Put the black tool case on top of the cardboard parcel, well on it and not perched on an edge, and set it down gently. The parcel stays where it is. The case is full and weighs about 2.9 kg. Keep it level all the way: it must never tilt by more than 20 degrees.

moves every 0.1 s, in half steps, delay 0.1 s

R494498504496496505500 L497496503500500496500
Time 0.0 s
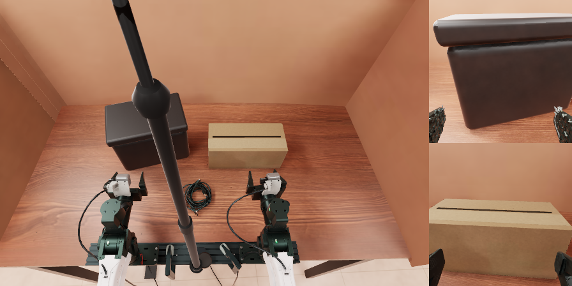C556 R548703360492504600600501508091 L426705357497507600600502503092

R485496509493494510500 L491492505499500488500
R468484521487488523500 L482478509500498476500
R454462527487482534500 L476458513503498464500
R443446538483480543495 L473438516508500455494
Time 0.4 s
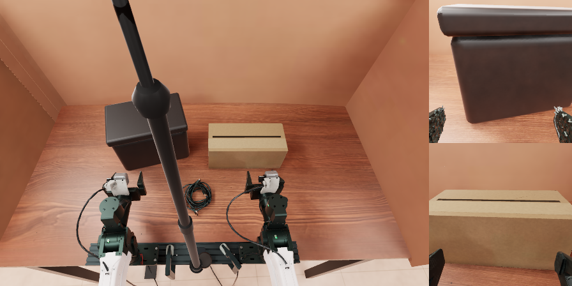C556 R546707362489513598599506510091 L423707358495512599600496506092

R435438545484478548495 L474422519512502450494
R427440552484478548492 L474418519513506449492
R426444556484480550495 L475422521513508449495
R442450539491484540500 L488434516511510461500
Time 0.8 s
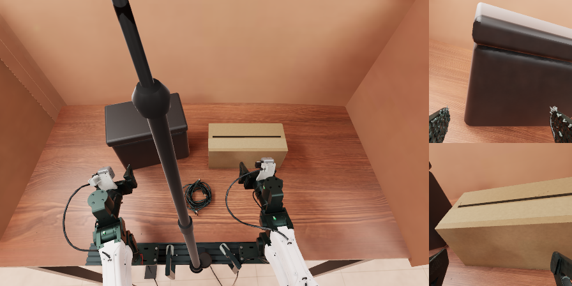C556 R537704370477524594595527517084 L415702361492514599595472512084

R443448542493486539495 L491436516512512464495
R436448548492486541495 L482434516513510462495
R437446546494486537500 L480434515512508468500
R436454548490486537495 L479436517511508466495
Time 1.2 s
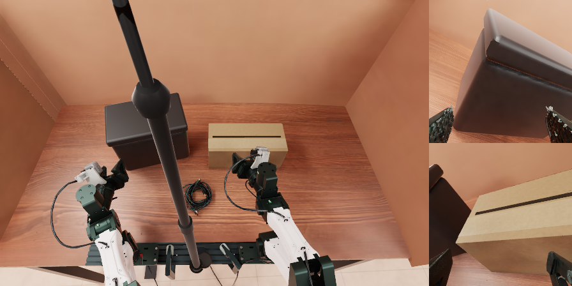C556 R529703378467529590588544518078 L411698363496514599587452511078

R431448554493486539495 L476436518511508466495
R434448553494486537500 L475436517512508468500
R432456552491486538500 L474442519511510467500
R428456555491486540500 L473442521511512467500
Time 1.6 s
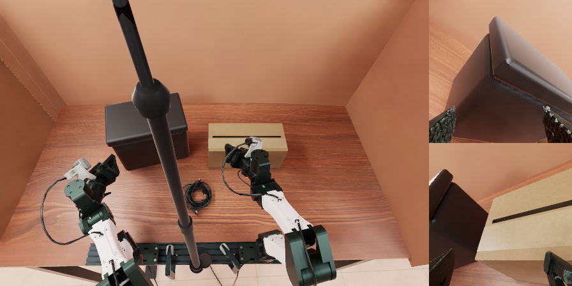C556 R521701386458530586579559518074 L405694366499514599577437509074

R427454554491488538500 L475444521510510469500
R426456556489488539500 L476448524510512469500
R424456560489486539500 L475450526510512469500
R427458559491486540500 L472454527508512468500
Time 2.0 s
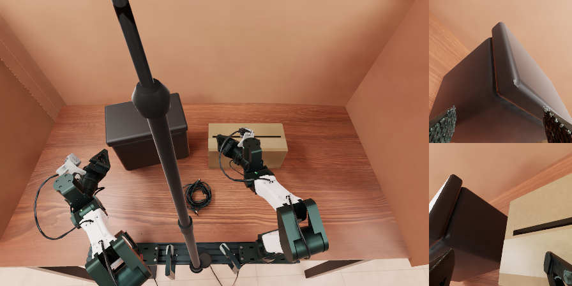C556 R511700396450530581567572515074 L400692370505513599563423507074

R423460557491486540500 L474460532506512468500
R421462556488486541500 L474462537506514468500
R421462556489486539500 L474464537503514469500
R421464556489486539500 L474470541502514468500
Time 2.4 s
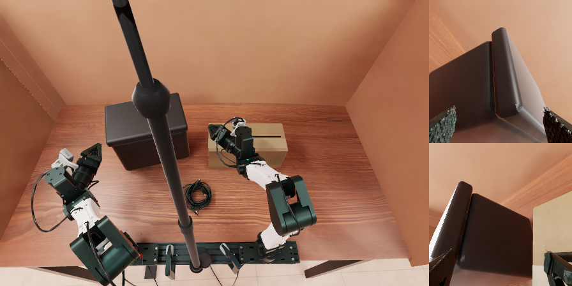C556 R502699406441526577553584512074 L396692375512512599547412505074

R420464558488486541500 L476472548503514470500
R422466554489486539500 L477476551503514470500
R427468548490486537500 L485482552502514472500
R433468540491486533500 L490482550501514474500
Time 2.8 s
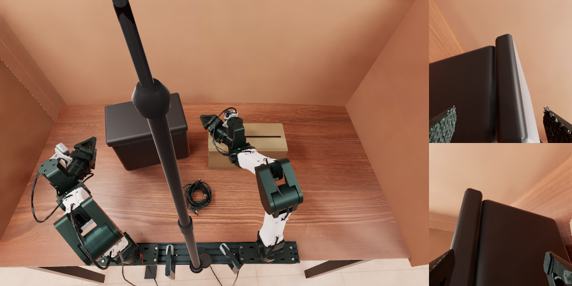C556 R492698416434521572538592508074 L391693382519512597531405505074

R440468534493486530500 L495482548501512478500
R447470528495488524500 L494480541503510484500
R454470523497490521500 L495478535503508488500
R462470516499492517500 L495478526503508493500
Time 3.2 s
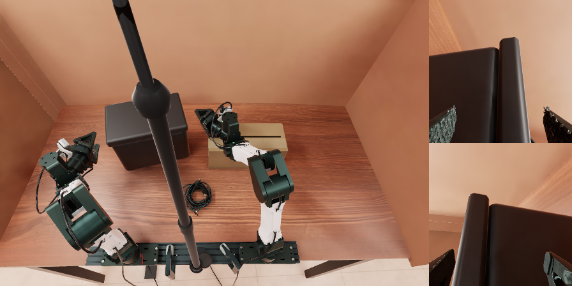C556 R485698422429516569526597504074 L390695389525511596519402507074

R465470513500492515500 L497476525504506495500
R466470511500492513500 L497476525506506496500
R466472511503492512500 L496478527505506498500
R466474511503492512500 L495480526505506498500
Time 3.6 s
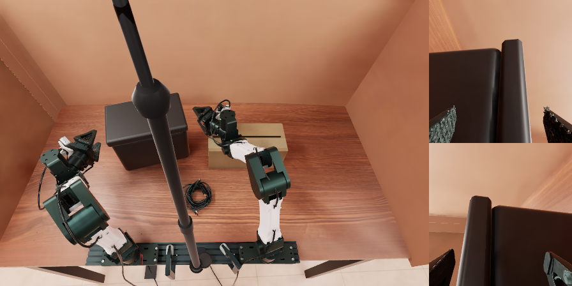C556 R483698425428514568520598501074 L390696392527511596514401508074

R466476511501492512500 L496478527505506498500
R467474509502492510500 L496478522505506498500
R472472504505494509500 L496476518506506501500
R475472502506494507500 L496474514507504503500
